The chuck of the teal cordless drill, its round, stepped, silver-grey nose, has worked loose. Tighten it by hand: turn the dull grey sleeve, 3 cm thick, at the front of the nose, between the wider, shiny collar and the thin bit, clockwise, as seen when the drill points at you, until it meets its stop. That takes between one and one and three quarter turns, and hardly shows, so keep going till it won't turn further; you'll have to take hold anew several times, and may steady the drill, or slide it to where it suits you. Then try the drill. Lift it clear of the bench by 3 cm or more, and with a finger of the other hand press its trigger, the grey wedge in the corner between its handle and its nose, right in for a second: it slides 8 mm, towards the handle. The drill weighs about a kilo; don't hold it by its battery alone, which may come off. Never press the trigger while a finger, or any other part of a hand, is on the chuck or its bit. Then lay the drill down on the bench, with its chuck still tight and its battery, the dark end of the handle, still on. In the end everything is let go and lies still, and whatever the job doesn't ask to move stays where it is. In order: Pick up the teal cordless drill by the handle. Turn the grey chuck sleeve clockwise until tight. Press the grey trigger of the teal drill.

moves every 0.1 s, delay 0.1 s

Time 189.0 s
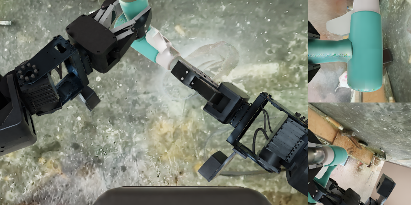C578 R501673303426517565474403496026e617651228 L484656326566521572425517564042e387595262

R500500499459510537500
R501500499459510537500
R501500500459511537500
R501500500458511538500
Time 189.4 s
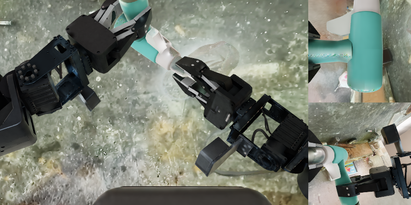C578 R501673303426517565524416549026e615654225 L484656325566521572425517564042e387595263

R501500500459510538500
R501501501459510538500
R502501501459511538500e480525471
R502501501459511537500e476526470
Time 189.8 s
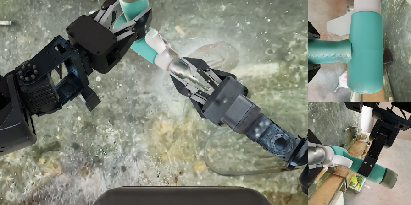C578 R501673302425517564565496576026e610662216 L484656325567521572425517564042e387595262

R503501502458512537500
R503501503459512537500
R503501503459511537500
R503501502459511538500
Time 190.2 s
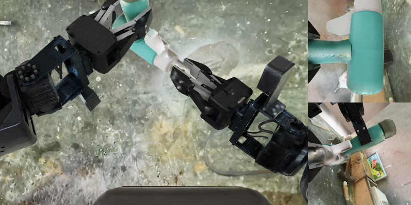C578 R501673302425518564554572543026e600671205 L485655325567521572425517564042e387595263

R503501502459512538500
R502501502458512537500
R502501502458511537500
R502501502459511538500e455514474
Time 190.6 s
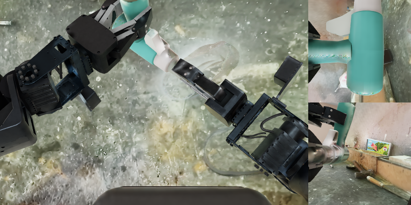C578 R501673302426518564506598480026e587677196 L485655325567521572425517564042e387595263

R502501502459511538500e452512473
R502500502458512538500
R502500501458511538500
R501498501459511539500e457503486
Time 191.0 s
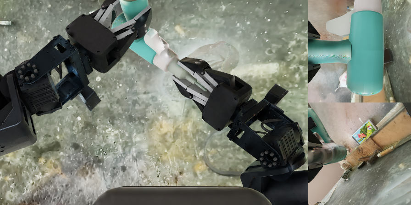C578 R501674302425518564454555430027e570680188 L484655326566521572425517564042e387595262

R502497502477508522500e480501495
R502495501496503504500
R501495501
R501495501
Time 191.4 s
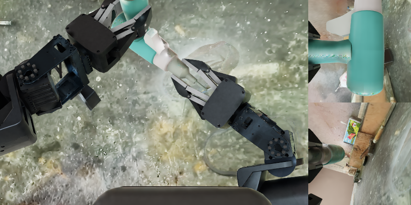C578 R501675302426518565441529425028e562681185 L484655326566521572425517564042e387595262

R501495501
R501495501
R501496501
R500497501 L499502499
R500497501 L499502499
R500497501 L500502499
R500497501 L500502499
R500498500
R500498500
R500498500
R500498500
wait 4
R500499500498500503520
R500499500495501506520
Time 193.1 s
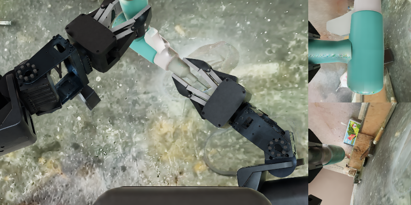C578 R501672303426515566440529426033e563681185 L484656325566522572425517564042e387595262

R501508500494501503514e507500503 L501496501
R500514499494500499500e512500503 L502491503
R498507496496499497500 L501492503
R496498494496499498500 L500495502
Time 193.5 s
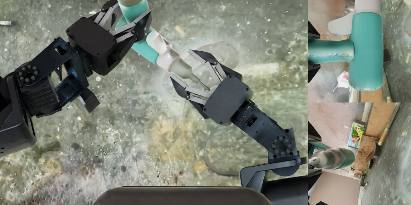C578 R502669303427514567437525426047e564681187 L484656325566522571425517564042e387595262

R495489493496499499500e513502510 L500497502
R494481493497499499500e515503515 L500498501
R495483495497496492460
R496487498496495487460
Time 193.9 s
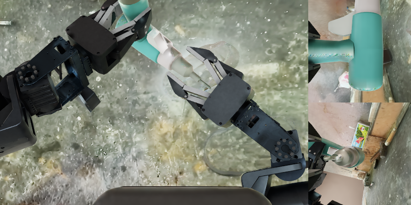C578 R500660301427518566439525425035e568682196 L484656325567521572425517564042e387595262

R497493505497493482465
R496500508497491480485e532496582
R496507515497491479500
R496512518498491478500
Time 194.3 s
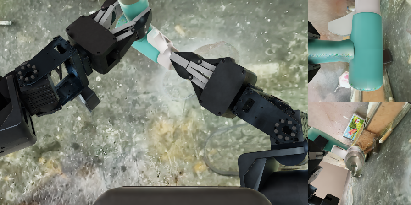C578 R498656303427538556456536418000e576682220 L484656325567521572425517564042e387595262

R495516520498493481500
R495516519498495485500
R496516515497498491500e496493522
R498515512497501495500e491501506
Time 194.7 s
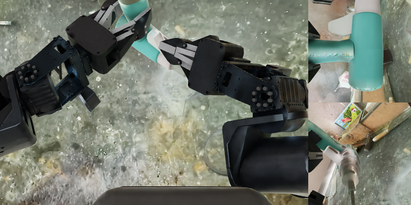C578 R495659309430551551471545415000e580676240 L484656325567521572425517564042e387595262

R498515506496501498500
R502513502496501499500
R504512501496501499500
R505512502496502498500
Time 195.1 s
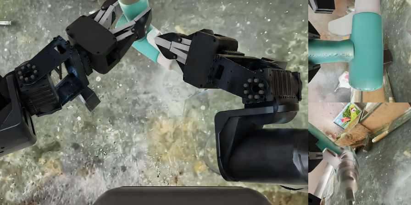C578 R494659310430551550472545415000e578676241 L484656325566521572425517564042e387595262

R505512502496502498500
R504512502497501498500
R503509501
R503506501
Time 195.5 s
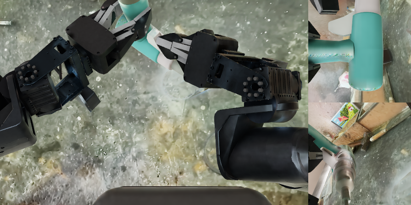C578 R494661311431553549472543414000e578676241 L484656325566521572425517564042e387595262

R502503501
R501502500
hold
hold
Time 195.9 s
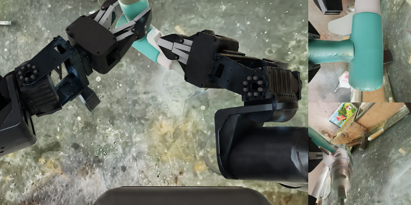C578 R495662311432554549472543414000e578676241 L484656325567521572425517564042e387595262

hold
R497505504499504500500
R493509509498508499500
R488505507498504500500
R487500506
R491499506
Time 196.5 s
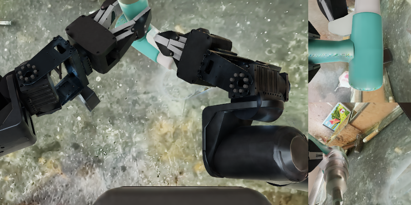C578 R492665314436556553466541415000e574676243 L484656326566521572425517564042e387595262

R492500505 L502499499
R494499503e491503500 L502499499
R496499501e493503499 L502500499
R497500500 L502500498
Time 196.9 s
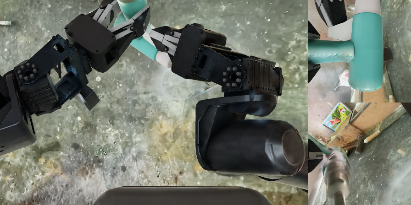C578 R491665315436556553466541415000e572676244 L484656326566521572425517564042e387595262

R498499500 L502500498
R497499500 L502500498
R497499499 L502500498
R498499500 L502500498
R498499500 L502500498
R498499500 L502500498
R498499499 L502500498
R498499500 L502500498
R498499500 L502500498
R498499499 L502500498
R498499499 L502500498
R498499500 L502500498
R498499500 L502500498
R498499499 L502500498
R498499499 L502500498
R498499500 L502500498
R498499500 L502500498
R498499499 L502500498
R509491491 L502500498
R520483483 L502500498
R534477479 L502509496501498502490
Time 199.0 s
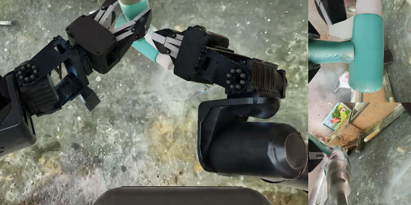C578 R494663312435556552466540415000e576676243 L485655325567521571426517565042e387596263

R543476478 L503517493502496503490
R550481481e530499474 L509533483503494505490e514529520
R553488483e526504460 L513543477504491506490e521541526
R556499489 L516550471502491506490
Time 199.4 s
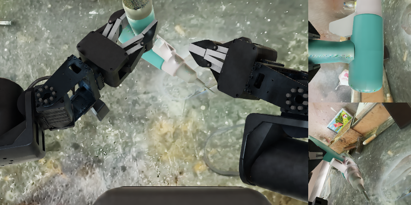C578 R513655304435555552467541415000e586675234 L488665319558519579419507558042e393604270

R558506494 L518549470502490506490
R559515500500503500500 L520547474499489509490
R558520503499503500500 L521545477495489511490
R551524506498504500500e507496458 L520534486489489511490e533524513
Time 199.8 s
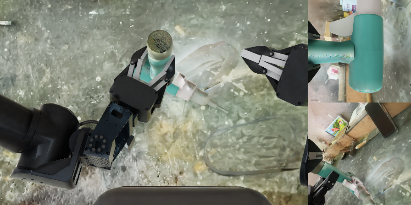C578 R531657303434554552469543415000e591677216 L494680311543524587411499545042e405619279

R543522508499503500500e508494470 L518527494484488511490e529513510
R531517505 L514515502484488509490
R522513504 L512512503483489508490
R510506502 L504513508481489508490
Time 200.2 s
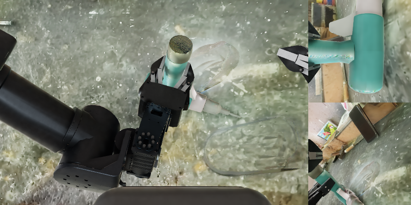C578 R547665306435555553467542415000e593676205 L500690311520551584403496525042e417623284

R504502501 L501515510480490507490
L497516513480490506490
L495516514480490506490
L494517514479491506490
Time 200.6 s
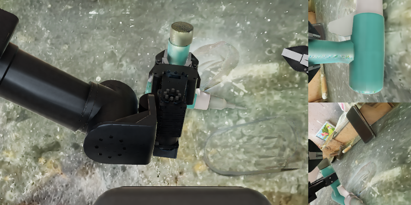C578 R548665306436555553466541415000e592676204 L500695316503575566401495510042e421619285

L493518514479491505490
L492519513478492504490e504503501
L492520512477493503490e506506501
L493521510476495502490
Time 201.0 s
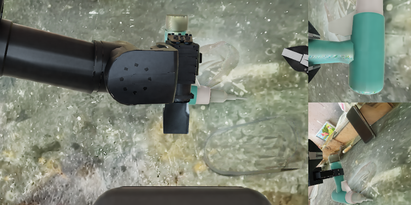C578 R548665306435555553466541415000e592676204 L498700321495590543400493502041e423618286

L495523508476497502490
L495522506478498503490
L496520504480499502490
L496517501484500502490
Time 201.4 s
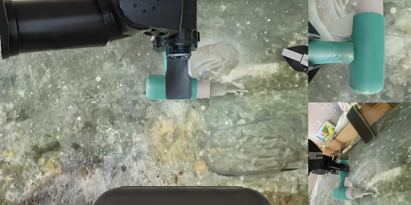C578 R548665306435555553466541415000e592676204 L497708326493599509400493500042e431621287

L496515499487499502490e518518499
L496512498490500502490e513517498
L496510497492500501490
L496507496496500501490
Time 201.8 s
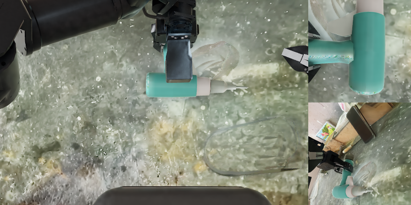C578 R548665306435555553466541415000e592676204 L497711327492600496400492500041e437625287

L497505496
L497504495
L497504495
L497503495
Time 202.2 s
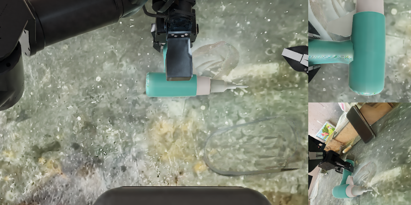C578 R548665306435555553466541415000e592676204 L497711327492600496400492499041e438626287

L497503495
L497503495
L498503497
L498502498
hold
